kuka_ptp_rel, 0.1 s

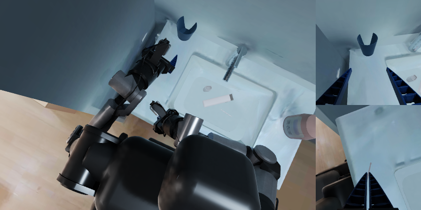R joints -42 -23 74 -117 150 -76 115, 180 107 132, 8 43 -90, 94 -34 -8, 4. L joints 3 19 -7 -133 -168 -61 -98, 433 192 254, 84 -15 -53, -18 -98 0, 80. Camera 119 89 1173, 11 5 -99, 42 -91 0

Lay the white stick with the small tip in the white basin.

R: PTP_REL {A1 -0.11, A2 -0.09, A3 -0.15, A4 -0.17, A5 -0.08, A6 0.00, A7 -0.02}
R: GRIP(0.0)
L: GRIP(79.8)
